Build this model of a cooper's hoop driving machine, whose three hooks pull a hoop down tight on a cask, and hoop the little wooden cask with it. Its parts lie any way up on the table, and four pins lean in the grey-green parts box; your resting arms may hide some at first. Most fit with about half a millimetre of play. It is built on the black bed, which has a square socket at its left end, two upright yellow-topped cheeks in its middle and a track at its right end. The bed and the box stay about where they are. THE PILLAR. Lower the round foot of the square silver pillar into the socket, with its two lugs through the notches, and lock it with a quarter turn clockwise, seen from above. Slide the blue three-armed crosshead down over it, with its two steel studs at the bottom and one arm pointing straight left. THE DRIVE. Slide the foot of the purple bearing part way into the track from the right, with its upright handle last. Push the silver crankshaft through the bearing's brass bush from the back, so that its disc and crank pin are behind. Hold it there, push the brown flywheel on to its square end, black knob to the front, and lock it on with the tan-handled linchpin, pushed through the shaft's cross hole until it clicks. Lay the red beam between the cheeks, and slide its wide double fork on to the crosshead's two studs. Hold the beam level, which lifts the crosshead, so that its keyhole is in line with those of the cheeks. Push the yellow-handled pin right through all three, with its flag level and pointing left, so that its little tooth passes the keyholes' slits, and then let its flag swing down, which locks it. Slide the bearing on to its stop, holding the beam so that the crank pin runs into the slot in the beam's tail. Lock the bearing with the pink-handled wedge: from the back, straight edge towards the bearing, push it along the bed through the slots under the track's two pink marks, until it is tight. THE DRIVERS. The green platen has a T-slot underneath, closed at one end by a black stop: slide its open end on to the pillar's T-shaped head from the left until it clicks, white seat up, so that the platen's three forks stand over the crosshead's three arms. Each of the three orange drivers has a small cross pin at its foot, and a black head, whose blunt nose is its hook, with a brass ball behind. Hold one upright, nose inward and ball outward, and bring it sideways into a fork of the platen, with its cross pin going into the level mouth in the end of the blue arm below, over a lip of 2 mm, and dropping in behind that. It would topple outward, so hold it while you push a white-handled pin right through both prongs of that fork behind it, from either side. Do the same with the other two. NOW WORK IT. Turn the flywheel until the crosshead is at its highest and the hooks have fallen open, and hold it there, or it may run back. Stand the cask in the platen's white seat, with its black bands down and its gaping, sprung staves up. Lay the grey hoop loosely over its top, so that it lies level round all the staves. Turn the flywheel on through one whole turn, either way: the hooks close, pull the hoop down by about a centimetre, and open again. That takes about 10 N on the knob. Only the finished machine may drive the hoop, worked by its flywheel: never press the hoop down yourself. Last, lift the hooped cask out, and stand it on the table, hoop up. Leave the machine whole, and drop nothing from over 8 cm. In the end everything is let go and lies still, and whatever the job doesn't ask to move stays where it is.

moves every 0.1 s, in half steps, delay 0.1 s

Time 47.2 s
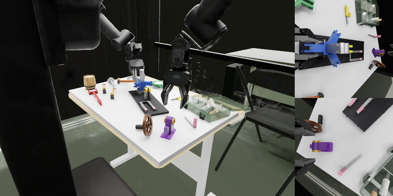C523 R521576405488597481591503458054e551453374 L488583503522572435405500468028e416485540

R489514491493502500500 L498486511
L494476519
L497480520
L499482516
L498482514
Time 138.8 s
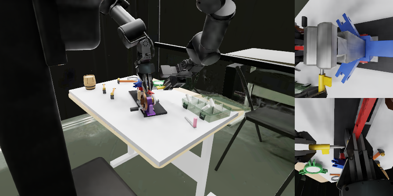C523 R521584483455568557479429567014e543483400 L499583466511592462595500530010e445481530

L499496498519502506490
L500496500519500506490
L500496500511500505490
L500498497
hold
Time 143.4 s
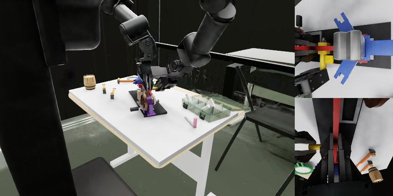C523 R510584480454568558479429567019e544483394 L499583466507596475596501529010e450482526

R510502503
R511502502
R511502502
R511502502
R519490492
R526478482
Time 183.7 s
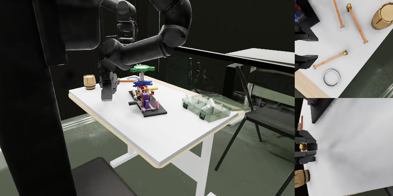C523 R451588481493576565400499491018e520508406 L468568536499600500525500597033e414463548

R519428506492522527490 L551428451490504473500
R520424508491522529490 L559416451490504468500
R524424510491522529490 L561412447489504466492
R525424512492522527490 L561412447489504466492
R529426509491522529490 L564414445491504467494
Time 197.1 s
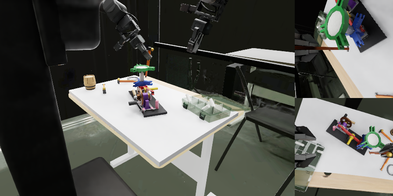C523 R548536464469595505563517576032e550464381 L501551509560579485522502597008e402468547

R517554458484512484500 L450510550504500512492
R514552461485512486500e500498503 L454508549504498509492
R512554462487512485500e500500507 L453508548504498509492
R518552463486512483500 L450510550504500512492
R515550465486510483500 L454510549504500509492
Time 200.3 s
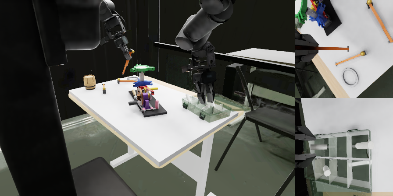C523 R562584435513595473590500544032e544483390 L472557537541591490522501598008e384461545

hold
L527500508500500497492
L555498515500500493492
R502512499501498502500 L575492509498500490492
R504524495 L576490500496500491492
R504528488 L570490495496500491492
R500518493499500498469 L566490485499500491492
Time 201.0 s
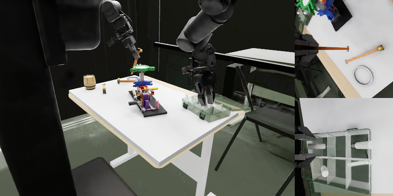C523 R563586434513596474589500545032e544483390 L486556539546588489522501598008e393462547

R500506497500500500469 L567490477499500491492
R500502500500500500480 L568486472496500491492
R502500499500500500488 L563486468496500491492
R502500499500500500488 L560488460498500490492
R502500499500500500488 L557488455498500490492
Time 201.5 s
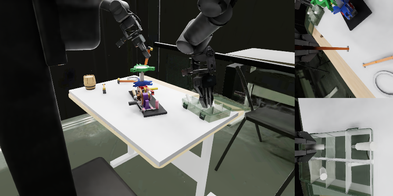C523 R563588434513596474589500546014e543484390 L502553532553584487522501598008e403465548

L552490449496500491492
L550488445496500491492
L546490443497500492492
R503490493 L537492437497500492492
R505482489 L531494429496502491492
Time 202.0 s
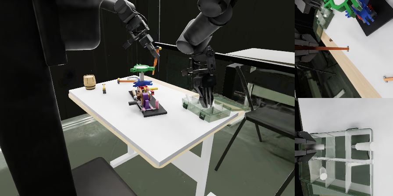C523 R563588434513596474589500546014e543484390 L514551520559579487522500598008e412468547

R508476487 L525496428496502491492
R506472491 L514500426496500491492
R504468495 L502502423496500491492
R502468499 L494506426496500491492
R502460496 L481510428496502491492
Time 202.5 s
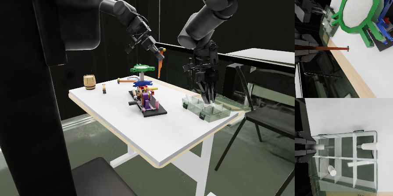C523 R564581432513596474589500546014e545480386 L519551503566574485522500598008e416473545

R504450495 L468518430495502493492
R503464498 L472516454
R485462510509506499490 L476512470498500497492
R465452517518514497490e501494470 L477508475498498494492
R475466517513510498490 L478510479
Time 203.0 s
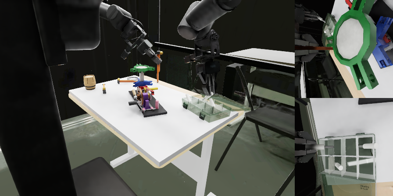C523 R562571432513596477590497543014e547476383 L514553491570569484522500598008e413478543

R471472521514508500490 L489506491
R454468525519514499490
R448468527520514501490
R451470532519514499490
R452466536522516497490
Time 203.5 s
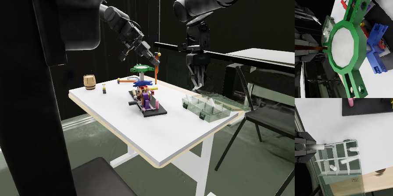C523 R551564438512599490594491532014e547476379 L512554489570569483522501598008e412479543

R452468536520516498490
R445476536522516499490
R442484536521516502490
R442490529518514505490e496508491
R444492532520514503490e503490490
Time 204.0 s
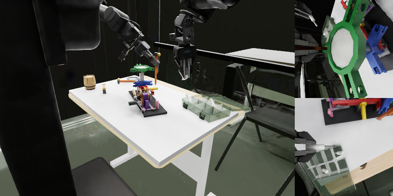C523 R538558447513599507598486516014e545480378 L512554489570569483522501598008e412479543

R448490530518514502490
R445492526517512503490
R442498529517512503490
R437498532518514505490
R439500531519512506490e491516494
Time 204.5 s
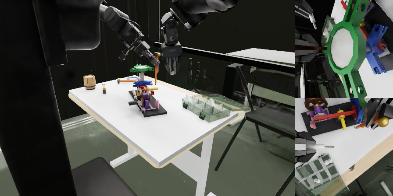C523 R525556455514596522599486500014e544481376 L512554489570569483522501598008e412479543

R438502534519512506490e489520495
R438506534519512506490
R440506533517510507490
R446508528515508507490
R458510527512508506490
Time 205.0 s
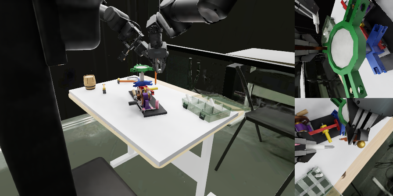C523 R512556465513592538599492487014e541487375 L512554489570569483522501598008e412479543

R463510521509506506490
R471508518508506504490
R476506512507504503490
R481506511507502503490
R484508509505502504490
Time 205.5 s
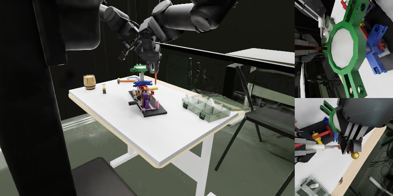C523 R506558470512589544598496481014e537492376 L512554489570569483522501598008e412479543

R484508509
R487508509504502502490
R489508512504504502490
R487510509502502503490
R492506506
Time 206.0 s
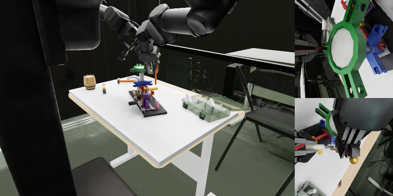C523 R503560473512587548597499478014e536495376 L512554489570569483522501598008e412479543

R494502499
hold
hold
L491498501
L482496503
L480496502502500499492
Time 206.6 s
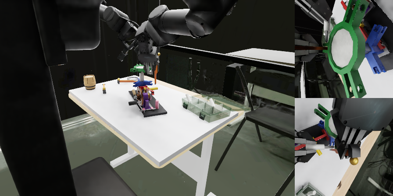C523 R502560473512587548597499478014e535495376 L511554490571569483522501598008e411479543

L481498501
L486500498
L490502500
L492504499
L493504500
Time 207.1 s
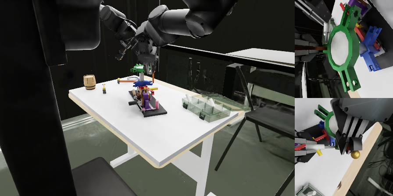C523 R502560473511587548598499478014e535496376 L508553490571568484522500598008e408478544

L494502499
L494502499
L495502496
L496504498
L496504501
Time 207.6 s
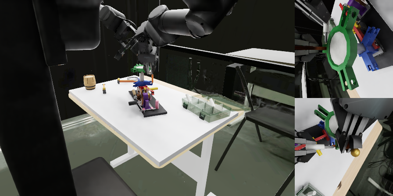C523 R502560473511587548597499478014e535496376 L507553490571568484522500598008e407478544

L491504501
L487504499
L489504498
L493504497
L496504498
L498504497
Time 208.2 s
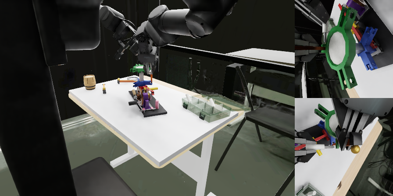C523 R502560473511587548597499478014e535496376 L506553491571568484522500598008e405478544

L498504497
L498502497
L498502497
L497504500
L497504500
L498502497
L499502498
L497504500
L497504500
L493502500
L488502501498500497492
L487502502
L484504502498500497492
L490508500
L496512498
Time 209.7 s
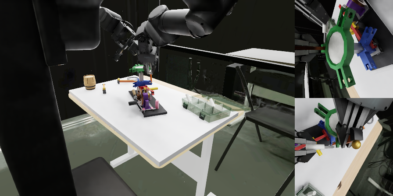C523 R502560473511587548598499478014e535496376 L504553491574566483522501598008e402478544

L498510497
L498504497
L498502497
L498504497
L498504497
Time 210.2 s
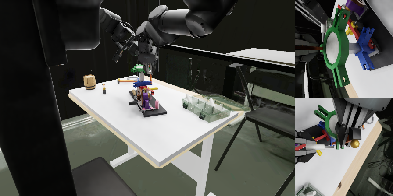C523 R502560473511587548598499478014e535496376 L504554491573566483521501598008e402478544

L499502498
hold
L499502498
L498504497
L498504497
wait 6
R502500503
R502500506501498502490
R503500508
R507498507
R507500507
R506502505
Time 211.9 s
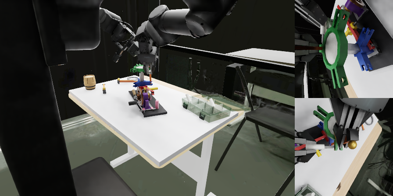C523 R502560474510587548598500479014e535495377 L504554491573566483522501598008e402478544

R505500504
R503496505
R503498505
R506502505
R506502505
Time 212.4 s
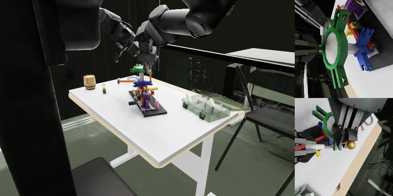C523 R502560475510587548598501479014e535496377 L504554491573566483522501598008e402478544

R506500508
R506498508
R506498508
R505498507
R502498503
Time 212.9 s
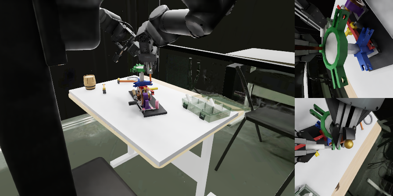C523 R502560476510587548598500479014e535496378 L504554491573566483522501598008e402478544

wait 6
R503500508
R505500514
R504500509
R504500509
R504500512
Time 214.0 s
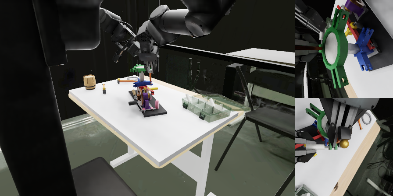C523 R503560478510587548598500479014e535496380 L504554491573566483522501598008e402478544

R502500510
R502500510
R502502513
R502500510
R501500504
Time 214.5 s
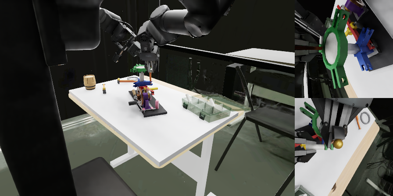C523 R503560481510587548598500479014e535496383 L504554491573566483522501598008e402478544

hold
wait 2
R501500502500500500514
R501500502500500500514
R500500500500500500512
hold
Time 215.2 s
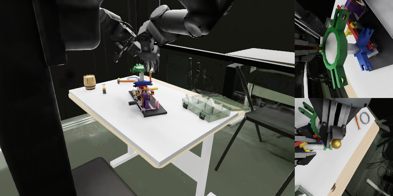C523 R504560481510587548598500479025e535496383 L504554491573566483522501598008e402478544

hold
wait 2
R499486491 L500498500501500502514
R497472482 L500498500501500502512
R499452474 L501498502500500500510
R497442468 L502498503
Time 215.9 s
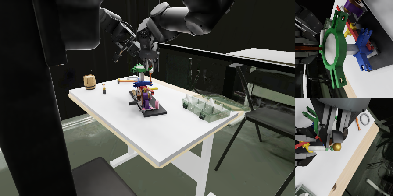C523 R503556479510587548598501479027e536495381 L503554490573567483522501598017e402478544

R518450463498494497500 L490488507
R539464458495486496500 L477476509
R560478460495486496500 L468468510
R567488463495486496500 L465466510
R565494467494488495500 L468470510
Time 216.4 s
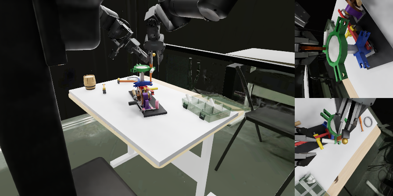C523 R509547469506589546599500488027e541485373 L499549492573566483522501598019e397475545

R567500470494488495506 L463480514509504506500
R570506470495486496506 L458490517518508512500
R572506471495488496505 L461490518520508511500
R571510472493490497500 L460496516520510511500
R571514472493488497500 L457502518521510512500
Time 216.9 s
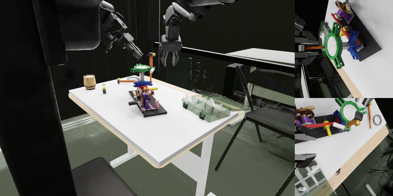C523 R525548462502591542600497502032e544476366 L489546495567573487528492596019e391469545

R571516472493488497500 L458502520521510512500
R566520473493488497500 L459504519521510512506
R568522474493486497500 L458508520521512512506
R565522474494486499500 L459510519520512511500
R565526474494488499500 L459512519519510513500
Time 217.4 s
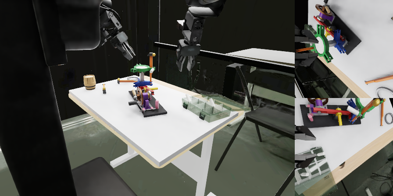C523 R541553456497593537599497516033e544471362 L477548499557582495539478589024e390466546

R565530474494488499500 L459516519518512515500
R563530475494488499500 L463516517516512513500
R563532475494488499500 L461518518518512515500
R563538478494486499500 L460520516519514516500
R561538479494486499500 L464520515518512515500
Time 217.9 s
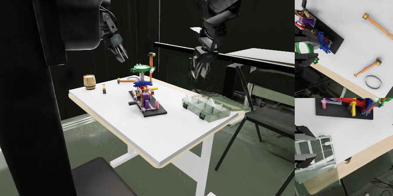C523 R557560450493594533596497528033e545469362 L467552504546589504552470580024e391465546

R554542484496486501500 L465522517518512515500
R556548485496486501500 L462524519516514516500
R550548484493488500500 L464522518515514514500
R542552487493486500500 L458530520518516519500
R537558493496484501500 L452538522522520524500
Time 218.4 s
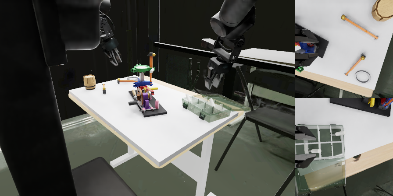C523 R570571447489595528591499541033e546472367 L457558509534593513565467568024e396467547

R523540494497492500500 L450542526520520525500
R507516493 L448544527520520528500
L448546527520520528500e566504500
L452546526520520528500e575502499
L453548533519520531500
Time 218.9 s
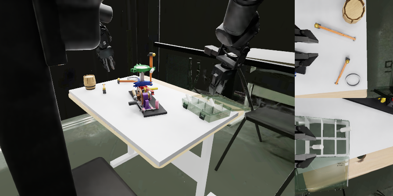C523 R574577446487596526589500546033e546475371 L445569515516595525583473549024e408470546

L457548533518522529500
L473530521512512516500
L474528516509510516500e558496488
L475532520508512519500e572494484
L481528528511514519500
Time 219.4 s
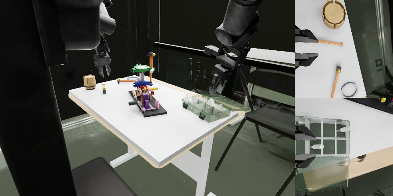C523 R574577446487596526589499546033e546475371 L437579520501594534593486534024e423472544

L485516518508508511500
L489514512506506508500
L486518512504506509500e549494483
L489518512504506509500e555492481
L495510518506506508500
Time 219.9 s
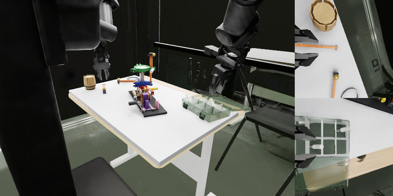C523 R574577446487596526589499546033e546475371 L433584523494592539596495527024e434472540

L492510513506504508500
L493512510505504507500
L491512509503504508500e533498481
L491510509502504506500e536494482
L500504510
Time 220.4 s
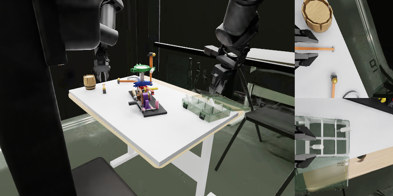C523 R574577446487596526589499546033e546475371 L431587525490590542597500523024e441473537

L499500508
hold
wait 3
R496526508 L498526514
R493552515501502502500 L495550523500500497500
R489558512 L490552524
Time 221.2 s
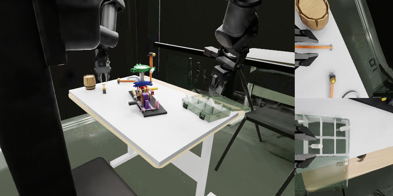C523 R574580448488596526589499546033e546476372 L432590527491590543598499522024e443473535

R493548507500504500500 L488544518
R496526505500502500468 L495524511500500500475
R498508501500502500468 L495508503500500500475
R503500500500502500479 L497500500500500500485
R502500499500500500488 L497500500500500500493
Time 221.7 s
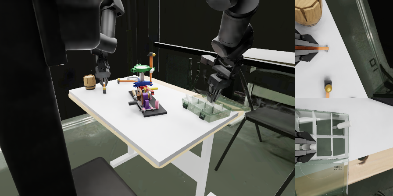C523 R572588449488596527589499545014e544481377 L431597531491590543598499522008e442477534

R502500499500500500488 L497500500500500500493
R502500499500500500488 L497500500500500500493
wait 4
R499486506 L500488500
R494472512 L500476500
R493458515 L503458500
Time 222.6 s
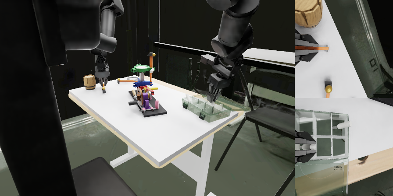C523 R572587449488596526589499545014e544481377 L430596530491590543598499522008e442477534

R498452511 L504448502
R501444509 L518458505494496485493
R500440507 L527474508490492468493
R500460507 L525478512489490464493
R501484504 L523476508489490466493
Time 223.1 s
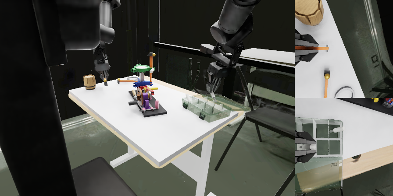C523 R571576451488596526589499545014e546475373 L433587531501592539596489524008e437467540

L525474504489490466493
L524474500486490466493
L521474495486488466493
L520472493487488468493
L518472485485486469493
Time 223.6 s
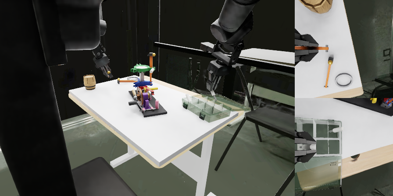C523 R571574452488596527589499545014e546474373 L439581531527592529586464536008e420458547

L519472482485486469493
L517474476485486469493
L514476475484486470493
L514478471481484469493
L512478469482482471493
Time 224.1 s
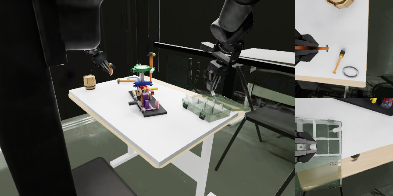C523 R571574452488596527589499545014e547474373 L444574524551583520566447553008e402455549

L510480466480482472493
L511480463480484472493
L507482461480482475493
L507484458480480475493
L510484456478480476493
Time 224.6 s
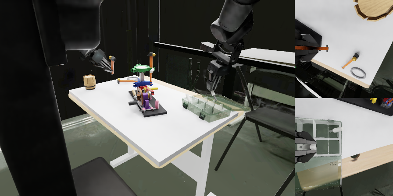C523 R571574452488596527589499545014e547474373 L447569516567573517544444570008e390457547

L512486455477480477493
L512486455478478479493
L513488452478478479493
L513492449477476482493
L514494446476476483493
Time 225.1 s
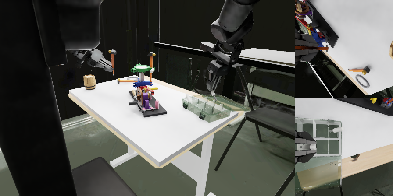C523 R571574452488596527589499545014e547474373 L451564503578560519514454587008e385467544

L518494443475476486493
L517498444476474487493
L524498444476472487493
L525502446478472489493
L530504449478472489493
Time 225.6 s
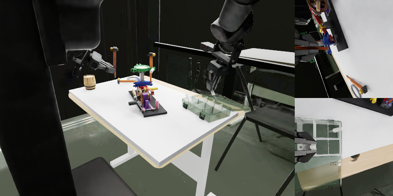C523 R571574452488596527589499545014e547474373 L455563490580554527487472595008e393482541

L531508451479470491493
L537512459481468491493
L541512461484466492493
L544516472487466492493e511568443
L545516473487466492493e500562441
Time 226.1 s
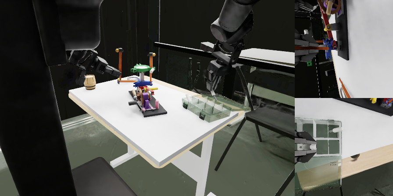C523 R571574452488596527589499545014e547474373 L464565481574553541458488590008e402499531

L526512489492478496493
L526510492492482496493
L526512499495478496493
L528508495497478495493e490534458
L519508496498486497493e475526464
